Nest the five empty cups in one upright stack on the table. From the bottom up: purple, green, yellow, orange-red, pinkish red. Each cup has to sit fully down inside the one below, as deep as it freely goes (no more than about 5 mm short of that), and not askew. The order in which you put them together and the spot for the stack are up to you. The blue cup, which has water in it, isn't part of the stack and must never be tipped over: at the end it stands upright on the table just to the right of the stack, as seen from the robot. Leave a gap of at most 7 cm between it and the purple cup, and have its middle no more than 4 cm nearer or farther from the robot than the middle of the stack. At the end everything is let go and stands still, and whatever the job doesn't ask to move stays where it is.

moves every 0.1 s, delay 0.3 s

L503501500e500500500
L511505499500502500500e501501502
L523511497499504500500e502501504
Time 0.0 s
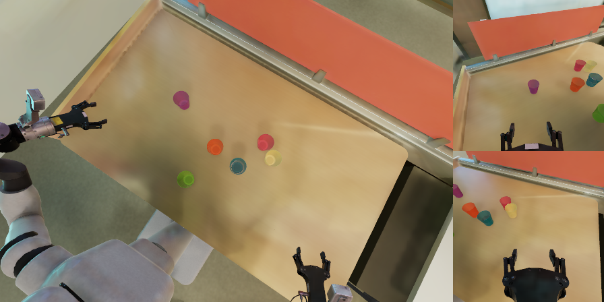C581 R568676197514559580599499483071e508678100 L385676313564558550559504420070e329682216

L535516495498506500500e503502506
L544520491498508500500e504502508
L552523487498509501500e505502509
L557526481497510501500e505502510
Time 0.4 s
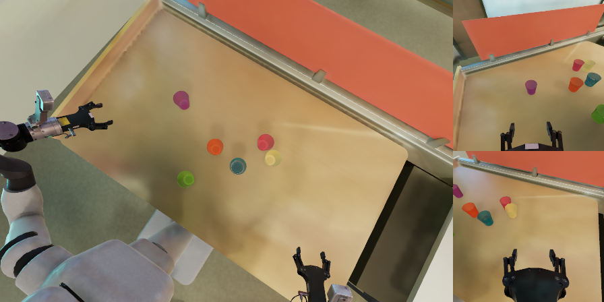C581 R568676197514559580599499483071e508678100 L391679312566558548557503418070e330683217

L561527474497511500500e506502510
L562529468496511500500e506502510
L561529462496512500500e506502511
L557528457496512501500e506502511
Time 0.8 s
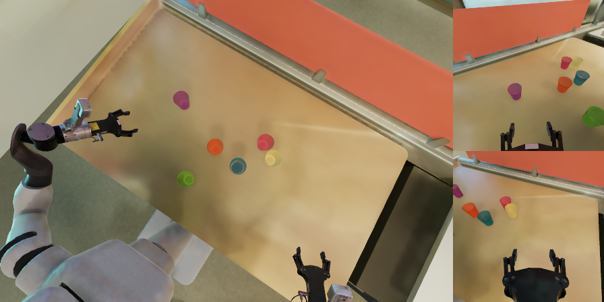C581 R568676197514559580599499483071e508678100 L412690307570560538547501412070e332683221

L552527453496511501500e506502511
L547526451496510501500e506501510
L540524450495509502500e506501509
L532521452496509502500e505501509
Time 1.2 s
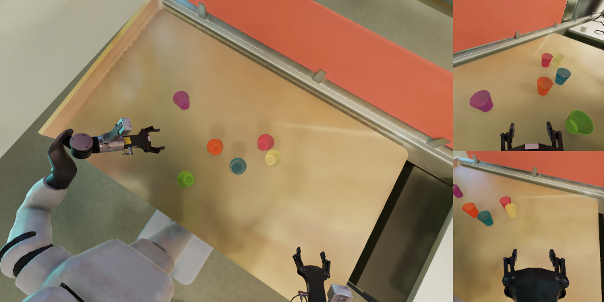C581 R568676197514559580599499483071e508678100 L436702292575562523533495406070e334684225

L525517458497508502500e504500507
L519514464497506501500e503500506
L513510473498504501500e502500504
L507506483499503501500e501500503
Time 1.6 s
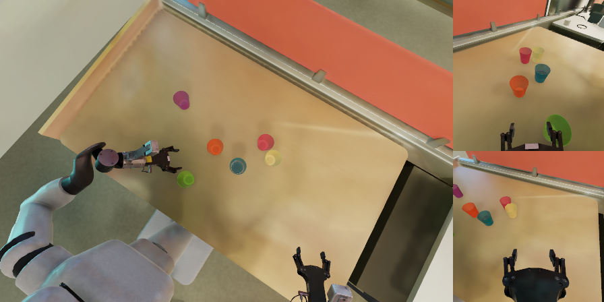C581 R568676197514559580599499483071e508678100 L451712274575565510522490403070e336685228

L503501493e501500502
hold
hold
hold
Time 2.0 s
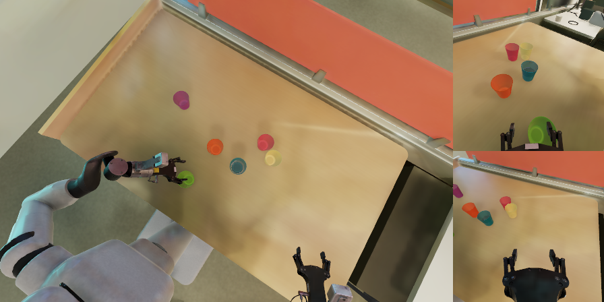C581 R568676197514559580599499483071e508678100 L456715264575566504517488402070e337685229

hold
L500506500500500500460
L499512500500500500460
L498517500499500500463
L498518500499500501482
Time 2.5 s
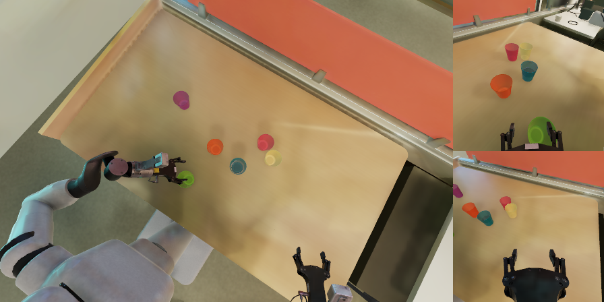C581 R568676197514559580599499483071e508678100 L456715264575566504516488402065e337685230

L498515500499500501493
L499513500e496496503
L499515500e496496502
L498516500
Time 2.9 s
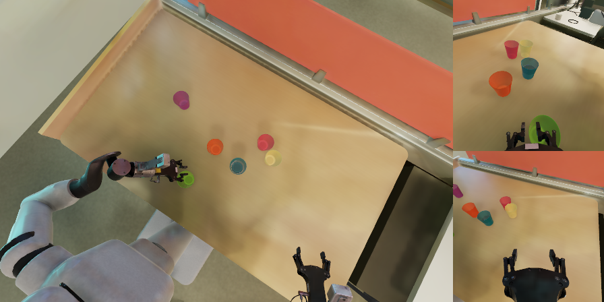C581 R568676197514559580599499483071e508678100 L456720264575566504516488402023e336684229

L499509501500499500478
L499505500500499501478
L500502500500500500488
hold
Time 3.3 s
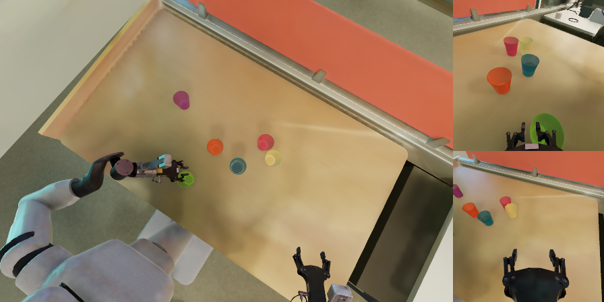C581 R568676197514559580599499483071e508678100 L456725264575566504516487402018e335684229

L499502500
L499502500
L499492501
L499483503
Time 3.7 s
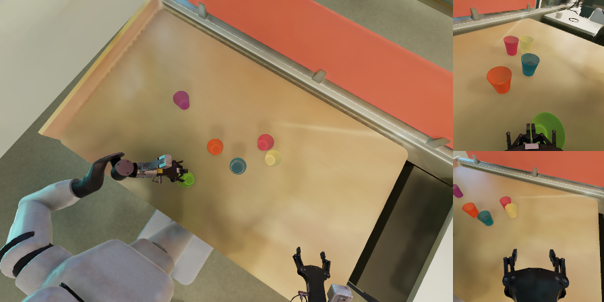C581 R568676197514559580599499483071e508678100 L456726264575566504516487402002e335684229

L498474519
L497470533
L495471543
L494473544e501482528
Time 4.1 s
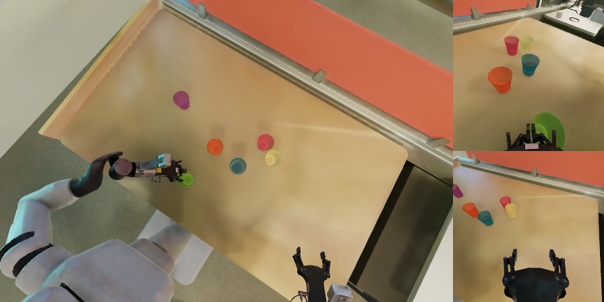C581 R568676197514559580599499483071e508678100 L456722265575567503516486402002e335683231

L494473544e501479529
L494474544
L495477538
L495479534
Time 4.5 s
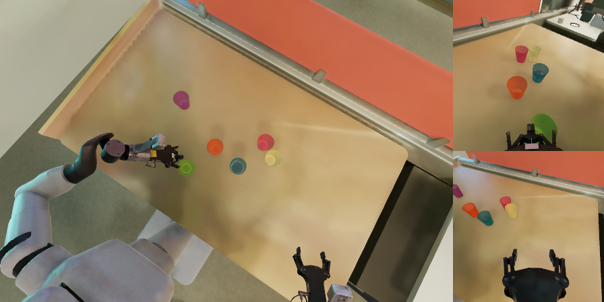C581 R568676197514559580599499483071e508678100 L453711280575566503516486402000e336678240

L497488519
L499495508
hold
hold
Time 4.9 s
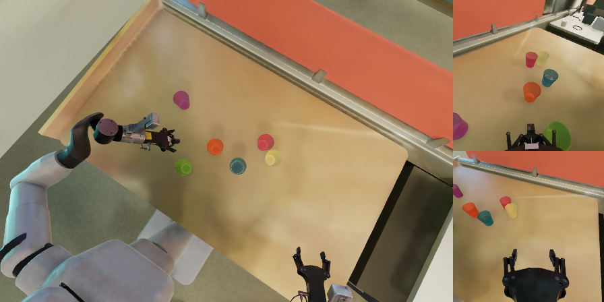C581 R568676197514559580599499483071e508678100 L451703294575566504516487402000e337672248

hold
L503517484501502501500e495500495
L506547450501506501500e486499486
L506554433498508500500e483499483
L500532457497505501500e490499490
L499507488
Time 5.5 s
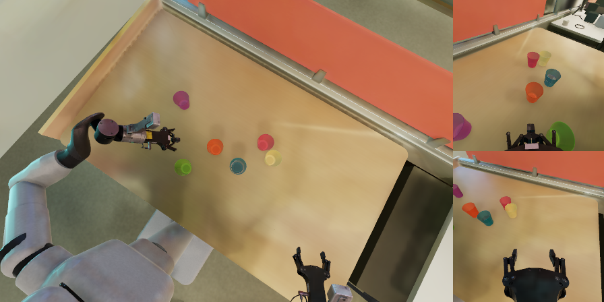C581 R568676197514559580599499483071e508678100 L452707292575566505515490402000e336672248

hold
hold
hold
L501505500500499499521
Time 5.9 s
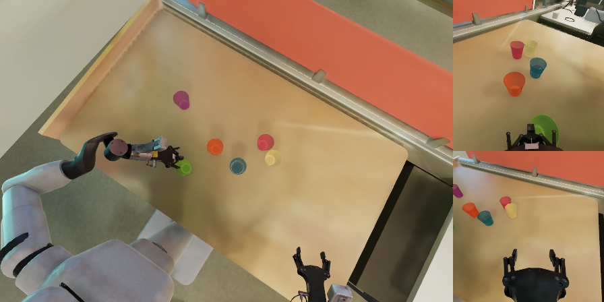C581 R568676197514559580599499483071e508678100 L453718278575567499510488401000e333671244

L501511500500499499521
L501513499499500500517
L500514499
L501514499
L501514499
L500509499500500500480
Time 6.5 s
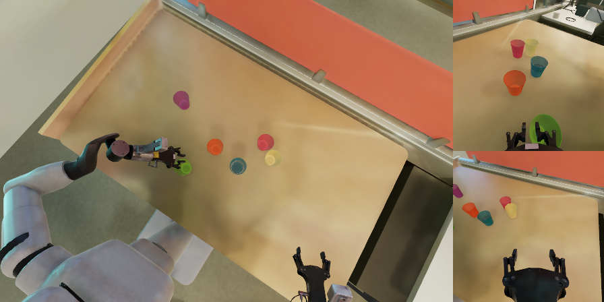C581 R568676197514559580599499483071e508678100 L453722278575566499510488401020e333672243

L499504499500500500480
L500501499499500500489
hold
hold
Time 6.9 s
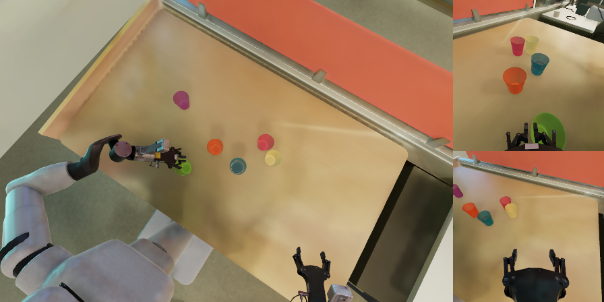C581 R568676197514559580599499483071e508678100 L453725278575566500510488401007e334674243

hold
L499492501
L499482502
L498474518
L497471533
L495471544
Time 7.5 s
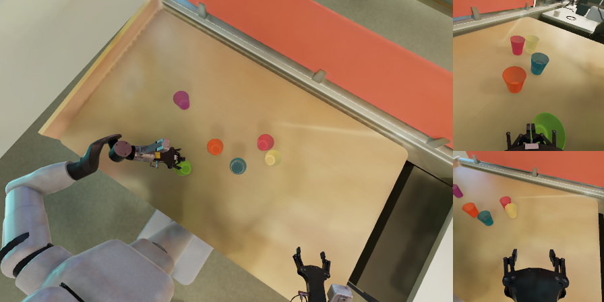C581 R568676197514559580599499483071e508678100 L453724278575567499510486401002e334673243

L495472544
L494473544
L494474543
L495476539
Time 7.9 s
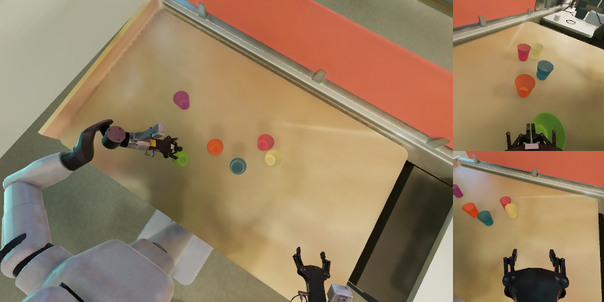C581 R568676197514559580599499483071e508678100 L451714289575566498509486401002e335669248

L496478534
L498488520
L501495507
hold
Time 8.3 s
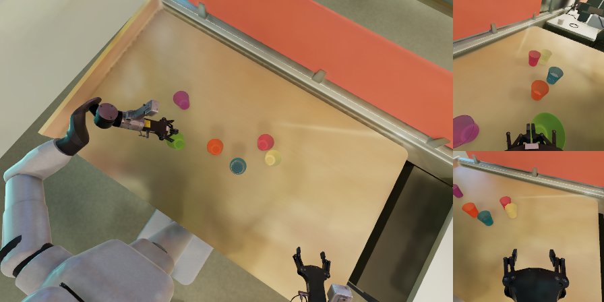C581 R568676197514559580599499483071e508678100 L448704305575566498510487401002e339666255

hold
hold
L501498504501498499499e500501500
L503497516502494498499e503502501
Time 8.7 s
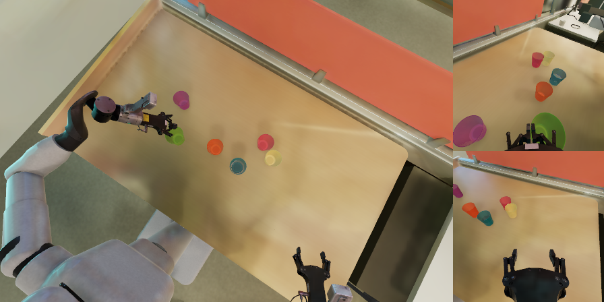C581 R568676197514559580599499483071e508678100 L448703308575566499510487401002e340665256

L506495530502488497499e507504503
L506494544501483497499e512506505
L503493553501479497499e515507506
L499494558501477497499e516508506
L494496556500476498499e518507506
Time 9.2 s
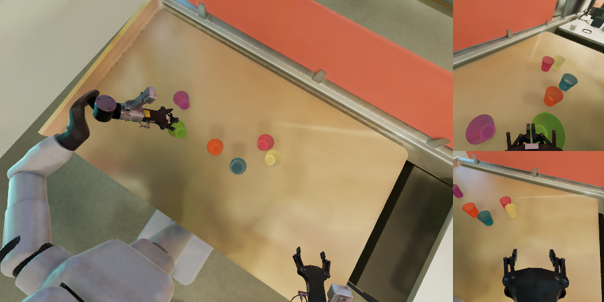C581 R568676197514559580599499483071e508678100 L449702317576564510523489403002e342666257

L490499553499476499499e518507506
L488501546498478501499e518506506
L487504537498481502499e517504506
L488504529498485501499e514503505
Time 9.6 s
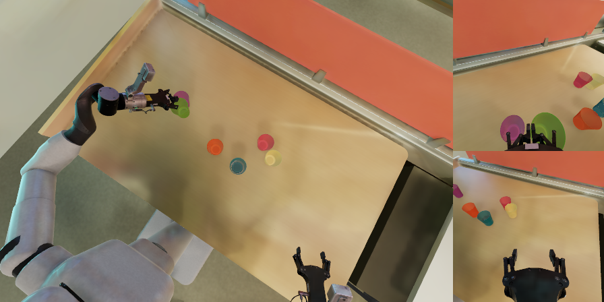C581 R568676197514559580599499483071e508678100 L447701341569562536554489417002e348669259

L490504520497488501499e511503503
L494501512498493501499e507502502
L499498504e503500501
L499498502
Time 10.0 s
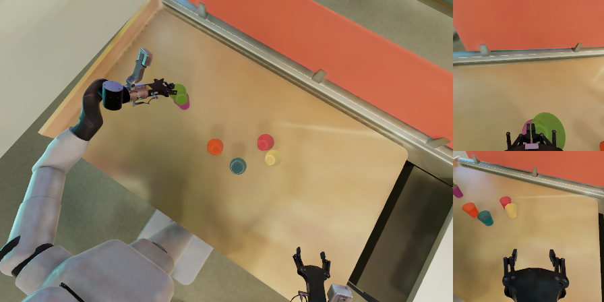C581 R568676197514559580599499483071e508678100 L441703355556566551574488434002e355671261

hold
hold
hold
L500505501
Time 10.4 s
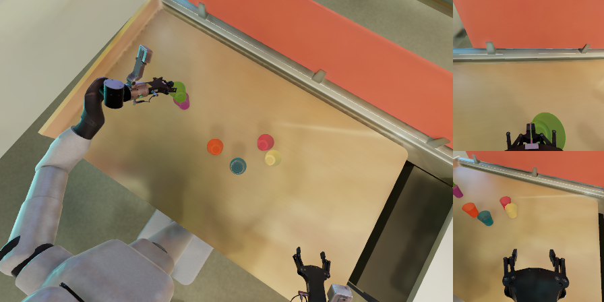C581 R568676197514559580599499483071e508678100 L440704356553567552577488437002e356671262

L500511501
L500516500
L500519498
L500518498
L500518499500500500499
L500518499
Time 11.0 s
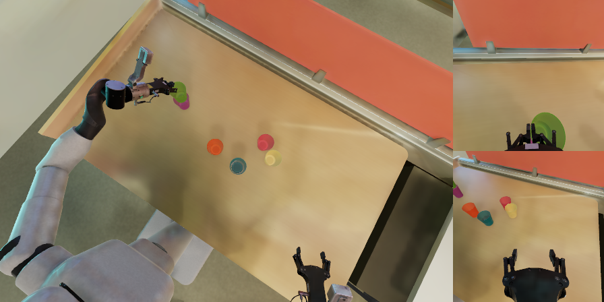C581 R568676197514559580599499483071e508678100 L440707357554566553577488437002e356672262

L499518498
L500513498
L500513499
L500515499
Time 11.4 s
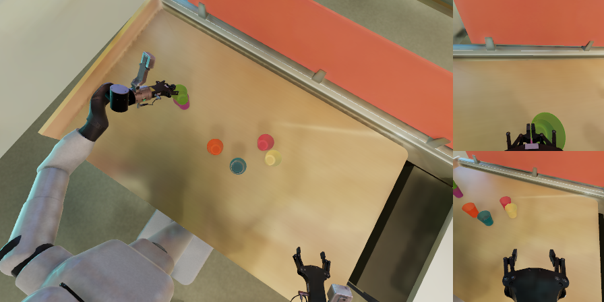C581 R568676197514559580599499483071e508678100 L440713357554566553577488437002e357673261

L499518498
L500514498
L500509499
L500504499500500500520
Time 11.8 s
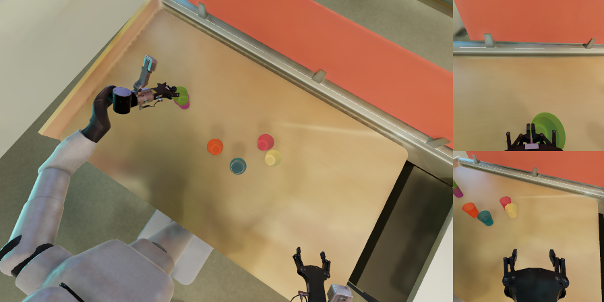C581 R568676197514559580599499483071e508678100 L440718357554566553577488437002e357674260

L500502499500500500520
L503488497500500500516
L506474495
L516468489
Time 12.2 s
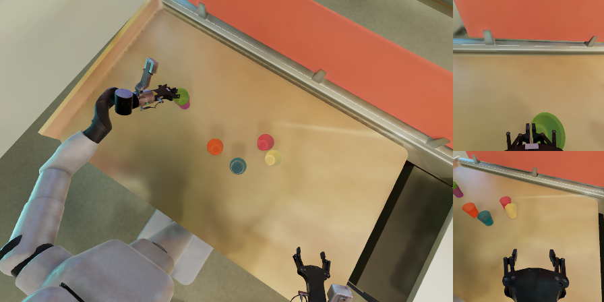C581 R568676197514559580599499483071e508678100 L440720357554566553577488437011e357675260

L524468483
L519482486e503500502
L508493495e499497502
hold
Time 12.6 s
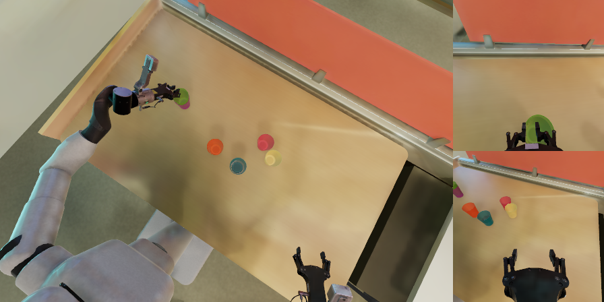C581 R568676197514559580599499483071e508678100 L444712354553567553578488438021e357674260

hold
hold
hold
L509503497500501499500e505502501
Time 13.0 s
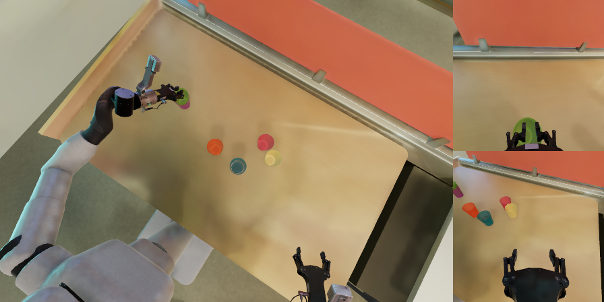C581 R568676197514559580599499483071e508678100 L447708351554566552577487437021e359675261

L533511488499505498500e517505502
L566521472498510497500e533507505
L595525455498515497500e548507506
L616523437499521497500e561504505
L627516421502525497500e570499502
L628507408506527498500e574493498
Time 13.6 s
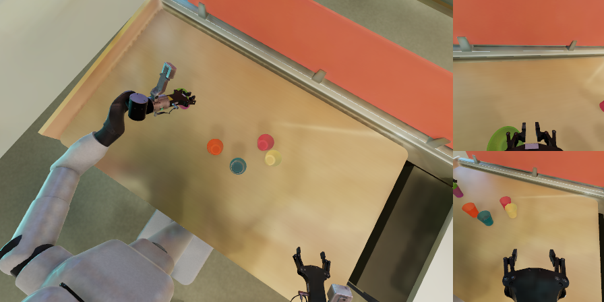C581 R568676197514559580599499483071e508678100 L465714345560565547570485430021e368676262

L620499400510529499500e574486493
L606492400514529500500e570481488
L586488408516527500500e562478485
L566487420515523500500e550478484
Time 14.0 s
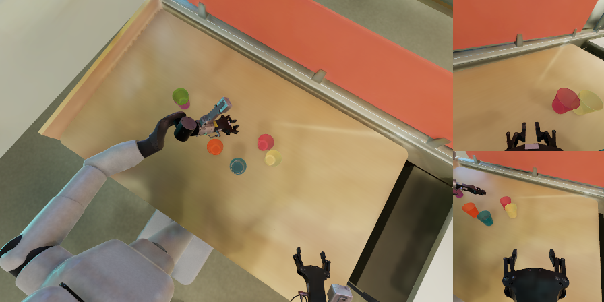C581 R568676197514559580599499483071e508678100 L516720313575561525541488409021e395675262

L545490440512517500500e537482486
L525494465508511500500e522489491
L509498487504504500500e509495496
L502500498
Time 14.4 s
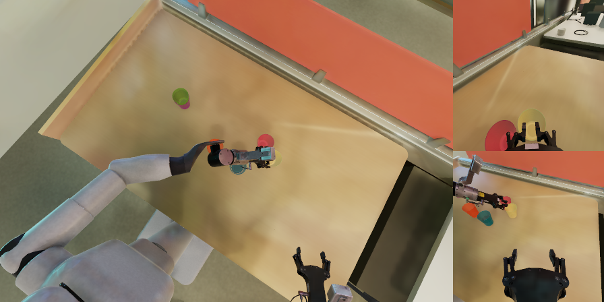C581 R568676197514559580599499483071e508678100 L549716278582557509506508400021e418668257

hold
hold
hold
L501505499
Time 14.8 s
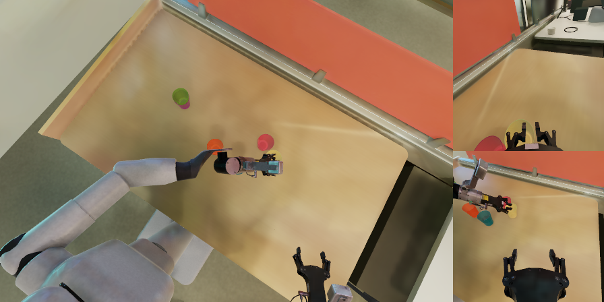C581 R568676197514559580599499483071e508678100 L554715272582557507500513401021e422665255

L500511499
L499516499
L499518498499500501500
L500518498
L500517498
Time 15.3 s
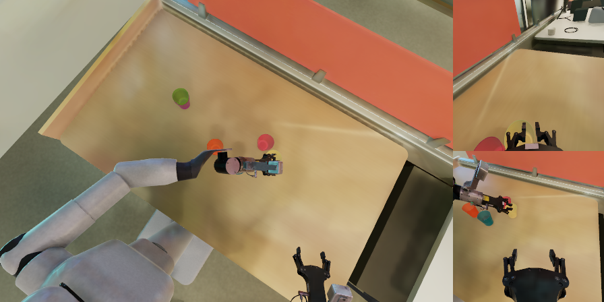C581 R568676197514559580599499483071e508678100 L554717273583556507500513401021e423666255

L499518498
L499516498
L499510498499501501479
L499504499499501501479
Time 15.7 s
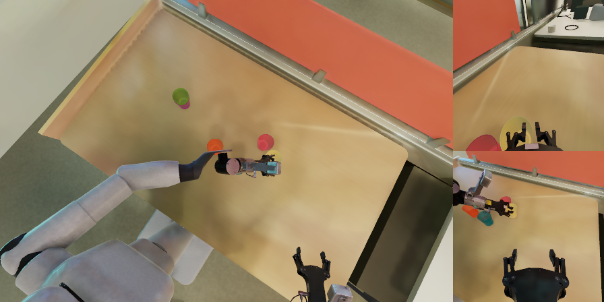C581 R568676197514559580599499483071e508678100 L554723272582556507500513401021e424667253

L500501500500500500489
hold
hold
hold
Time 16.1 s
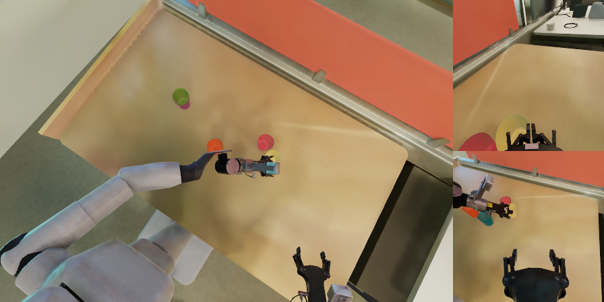C581 R568676197514559580599499483071e508678100 L554726272582557506499512401003e425667251

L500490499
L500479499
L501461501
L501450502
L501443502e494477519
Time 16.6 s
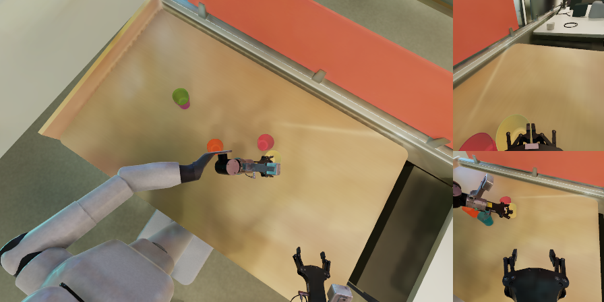C581 R568676197514559580599499483071e508678100 L554724271582557506499512401003e424667252

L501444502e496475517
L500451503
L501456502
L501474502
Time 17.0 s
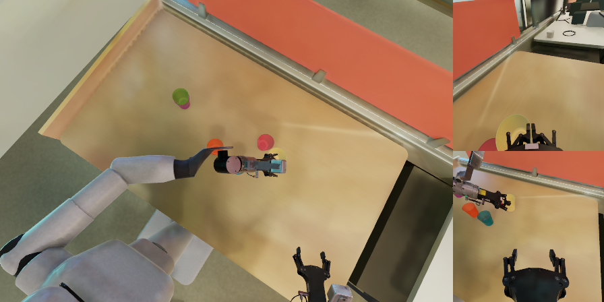C581 R568676197514559580599499483071e508678100 L554705271582557506499511401003e422661258

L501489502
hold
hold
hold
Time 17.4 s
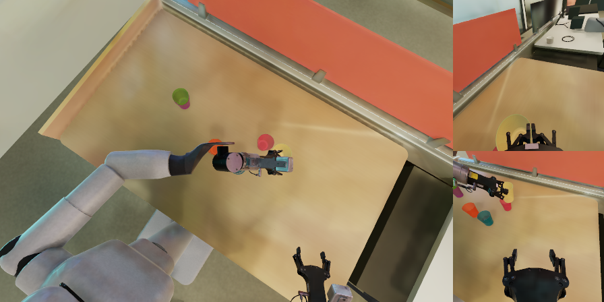C581 R568676197514559580599499483071e508678100 L554691272582557506499512401003e421655262

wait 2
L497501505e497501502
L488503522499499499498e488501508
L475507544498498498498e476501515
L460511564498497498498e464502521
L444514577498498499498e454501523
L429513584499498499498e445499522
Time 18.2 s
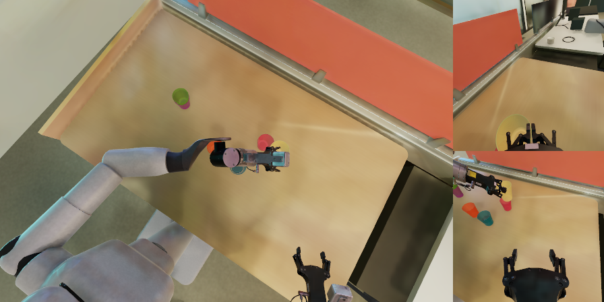C581 R568676197514559580599499483071e508678100 L551692278583556506499511401003e417655264

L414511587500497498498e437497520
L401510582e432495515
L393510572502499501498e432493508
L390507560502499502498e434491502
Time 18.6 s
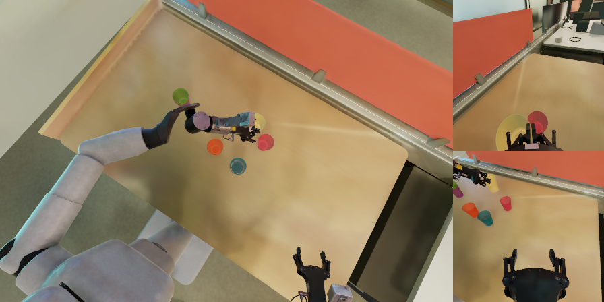C581 R568676197514559580599499483071e508678100 L526695308585553505501508400003e398655272

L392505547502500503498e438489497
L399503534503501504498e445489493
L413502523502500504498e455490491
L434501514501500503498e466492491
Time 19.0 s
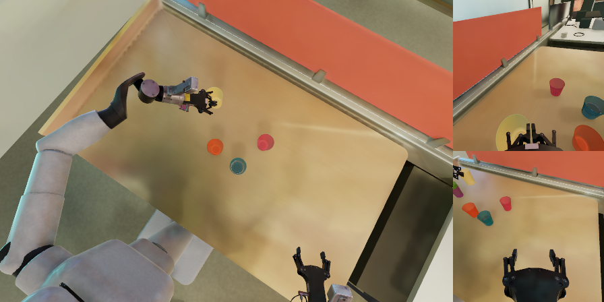C581 R568676197514559580599499483071e508678100 L483697334585553506501510401003e371652275

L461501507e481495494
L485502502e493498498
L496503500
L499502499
